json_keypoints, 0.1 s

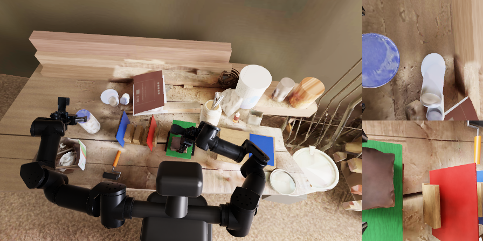R 406 23 132, 5 50 -86, 99 -10 -1, 98. L 510 626 195, 64 -6 -77, -10 -99 0, 106. Camera -81 -14 1292, 49 2 -87, 7 -100 1
{"right": {"points": [400.8, -37.1, 235.6, 347.5, 28.8, 132.1, 465.1, 16.9, 131.4]}, "left": {"points": [433.3, 633.9, 286.9, 503.9, 563.5, 195.0, 516.6, 688.9, 195.1]}}

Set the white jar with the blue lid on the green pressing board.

{"right": {"points": [400.9, -37.0, 235.6, 347.4, 28.8, 132.1, 465.2, 16.9, 131.4]}, "left": {"points": [452.8, 631.6, 261.1, 523.3, 561.1, 169.1, 536.0, 686.7, 169.3]}}
